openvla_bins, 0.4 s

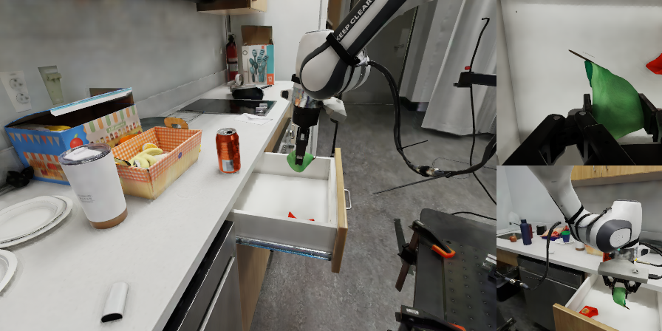R 158 -23 769, -2 86 50, -24 48 -84, 47. Camera 546, -4 -88 -46

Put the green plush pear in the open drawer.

130 162 146 126 134 131 21
